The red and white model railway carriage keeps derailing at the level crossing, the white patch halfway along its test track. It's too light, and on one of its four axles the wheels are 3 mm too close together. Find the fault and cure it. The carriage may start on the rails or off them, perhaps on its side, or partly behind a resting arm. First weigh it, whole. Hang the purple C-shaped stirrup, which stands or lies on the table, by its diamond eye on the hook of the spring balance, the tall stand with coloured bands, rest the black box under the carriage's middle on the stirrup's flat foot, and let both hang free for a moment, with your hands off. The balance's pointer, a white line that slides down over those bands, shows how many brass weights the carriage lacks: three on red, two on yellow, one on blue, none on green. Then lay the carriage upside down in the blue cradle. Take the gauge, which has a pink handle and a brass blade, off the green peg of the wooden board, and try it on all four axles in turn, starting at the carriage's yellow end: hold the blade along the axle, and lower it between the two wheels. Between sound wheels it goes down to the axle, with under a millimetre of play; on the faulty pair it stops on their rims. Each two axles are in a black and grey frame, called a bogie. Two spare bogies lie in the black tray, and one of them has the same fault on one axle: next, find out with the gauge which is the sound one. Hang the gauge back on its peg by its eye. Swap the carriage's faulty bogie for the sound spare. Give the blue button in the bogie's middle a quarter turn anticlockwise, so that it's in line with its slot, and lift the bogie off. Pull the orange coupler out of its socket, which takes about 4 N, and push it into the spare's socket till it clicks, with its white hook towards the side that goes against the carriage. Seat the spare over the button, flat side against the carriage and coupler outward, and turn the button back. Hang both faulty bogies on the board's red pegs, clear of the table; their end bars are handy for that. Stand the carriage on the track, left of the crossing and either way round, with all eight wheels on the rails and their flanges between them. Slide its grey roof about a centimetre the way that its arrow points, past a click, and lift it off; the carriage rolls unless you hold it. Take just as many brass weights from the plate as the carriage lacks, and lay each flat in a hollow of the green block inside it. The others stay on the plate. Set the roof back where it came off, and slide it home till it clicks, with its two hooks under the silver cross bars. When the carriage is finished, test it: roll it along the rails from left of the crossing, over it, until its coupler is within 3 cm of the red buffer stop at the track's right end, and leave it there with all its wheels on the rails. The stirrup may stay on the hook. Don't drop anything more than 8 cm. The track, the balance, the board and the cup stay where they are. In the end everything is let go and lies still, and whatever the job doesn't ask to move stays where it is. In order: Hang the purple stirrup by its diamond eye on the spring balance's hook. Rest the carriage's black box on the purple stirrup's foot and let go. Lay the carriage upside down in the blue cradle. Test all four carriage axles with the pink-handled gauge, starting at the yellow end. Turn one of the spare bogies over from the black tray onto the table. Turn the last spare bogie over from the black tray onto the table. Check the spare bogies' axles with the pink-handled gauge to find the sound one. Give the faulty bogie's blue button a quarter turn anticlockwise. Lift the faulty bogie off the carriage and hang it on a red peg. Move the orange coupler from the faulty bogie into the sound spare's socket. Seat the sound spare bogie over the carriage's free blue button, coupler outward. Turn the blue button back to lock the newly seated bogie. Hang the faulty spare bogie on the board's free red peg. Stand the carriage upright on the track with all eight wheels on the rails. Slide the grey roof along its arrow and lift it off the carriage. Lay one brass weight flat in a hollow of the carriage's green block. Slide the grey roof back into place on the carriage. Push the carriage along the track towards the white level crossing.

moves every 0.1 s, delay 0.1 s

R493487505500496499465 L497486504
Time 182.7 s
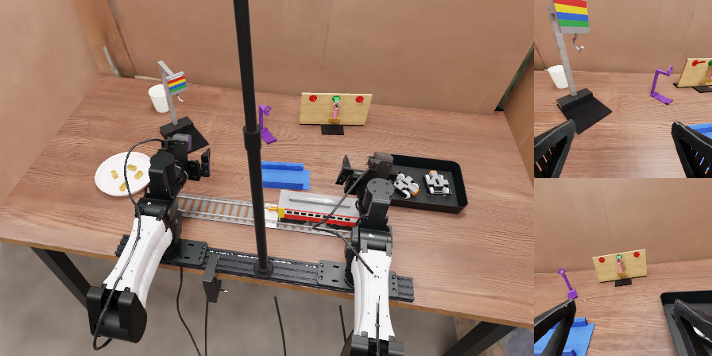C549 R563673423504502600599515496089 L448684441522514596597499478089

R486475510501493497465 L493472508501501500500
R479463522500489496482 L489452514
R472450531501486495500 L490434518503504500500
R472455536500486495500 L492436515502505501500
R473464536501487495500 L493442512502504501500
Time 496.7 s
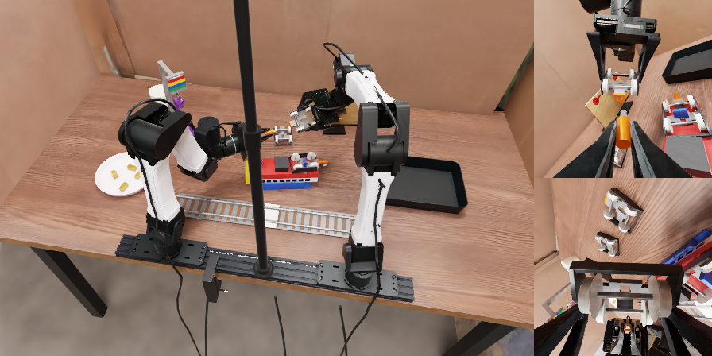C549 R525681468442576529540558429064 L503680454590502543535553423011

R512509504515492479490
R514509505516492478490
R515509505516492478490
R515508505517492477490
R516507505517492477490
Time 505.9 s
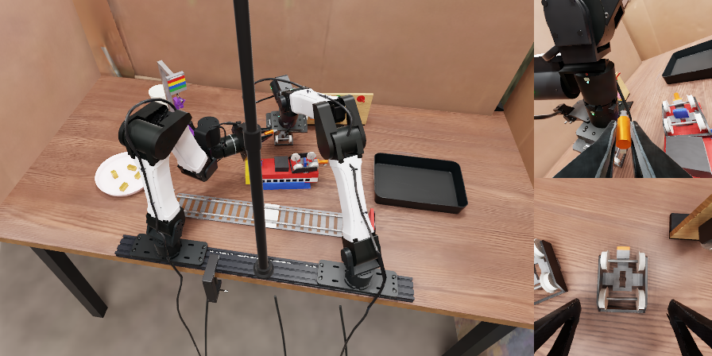C549 R514712492497588548600500507080 L503680454590502543536553423011

R500504503
R499502502
R499502502
R500502502
R500502501
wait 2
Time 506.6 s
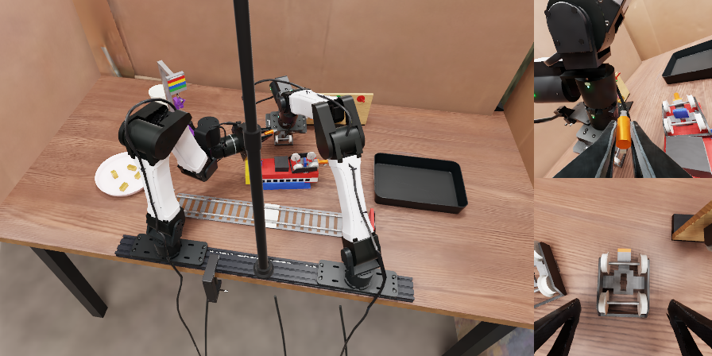C549 R514713493496587549600500507080 L503680454590502543536553423011

R501502500
R501502500
hold
hold
hold
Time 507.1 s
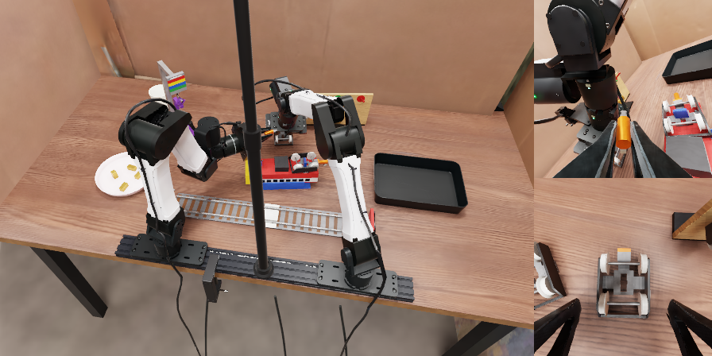C549 R514713493497587548600501506080 L503680454590502543536553423011

hold
R500506503
R500513507
R499518509
R499517508499501500500
R499512507
R499504506
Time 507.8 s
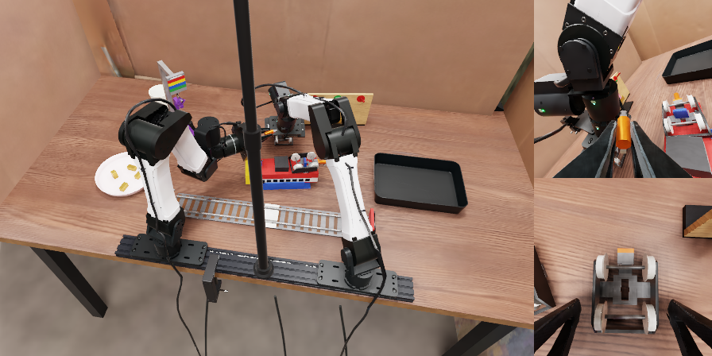C549 R513720495497588547600500506080 L503680454590502543536553423011

R499502506
R499502507
R499504507
R500505505
R500505505
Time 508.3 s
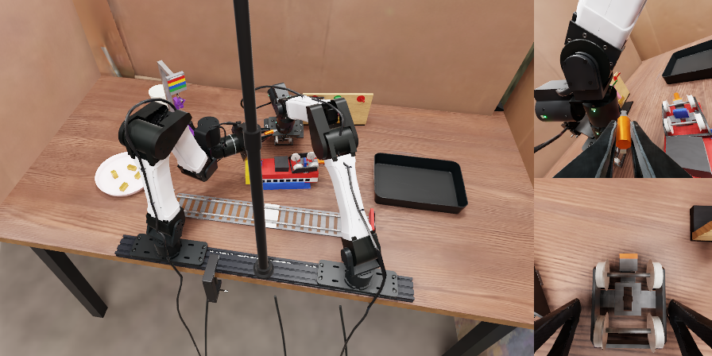C549 R512722497497588548600501506080 L503680454590502543536553423011

R501504506
R501502505
R501500503
R500498503
R500498503
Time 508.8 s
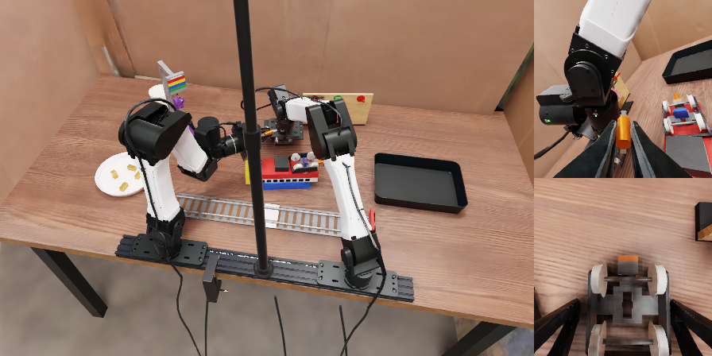C549 R512724498497588548600501505080 L503680454590502543536553423011

R500498503
hold
hold
hold
hold
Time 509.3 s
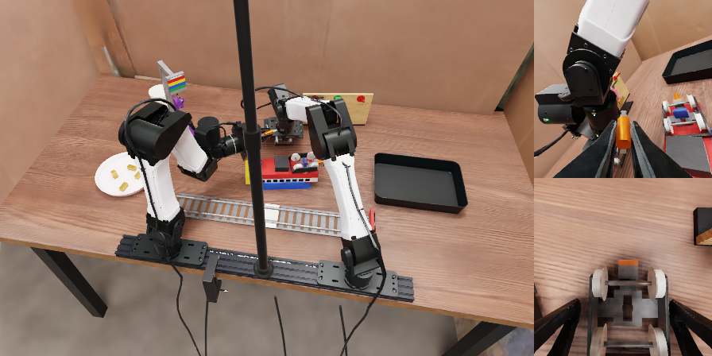C549 R512723499497587548600501505080 L503680454590502543536553423011

hold
R500500499500500499460 L496504498495500499490
R500500499500500499460 L491508497491500498490
R500485500502500500460 L488512494487500497490
R500470501503500501460 L487512492484500496490
R499460501504500501460 L489510491485501496490
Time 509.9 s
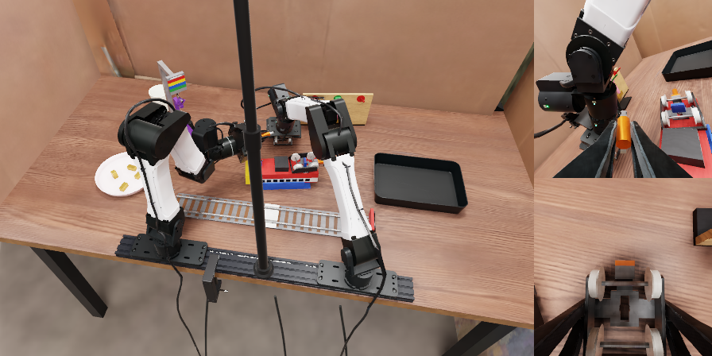C549 R513723498497588548600500505064 L500684453589505545538545419011

R499450502505500501490 L499509495485501496490
R498440504507500502490 L508508499485501496490
R498433506508500502490 L515506502488501497490
R498431506508500502490 L518503506492501498490
R498439505507500502490 L513495504497501498490
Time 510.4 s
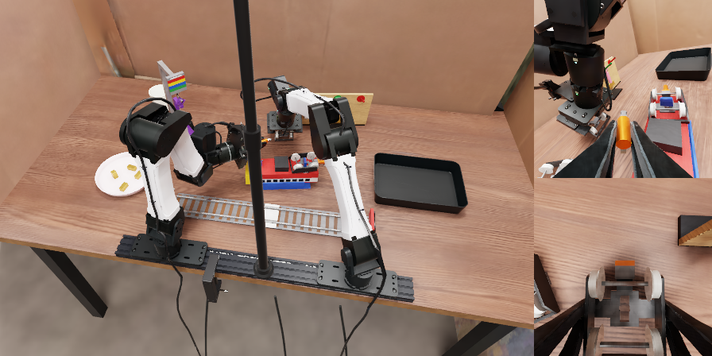C549 R513713498498589546600499505064 L500688453589510544539530413011

R498447504507500502490 L505493501
R498469503505500501490 L503494499
R499486502502500501490 L503494499
R499489501 L503494499
R499488501 L503493499
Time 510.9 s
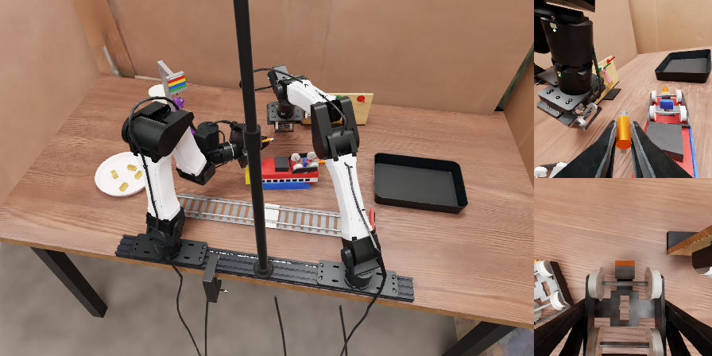C549 R513707498498588547600500505064 L501688453589510544540528413011

R499486494503493501490 L503493499
R499482487503487500490 L503494499
R500481480503480499490 L503493499
R499475479504475500490 L503494499
R498473480506472500490 L502496500
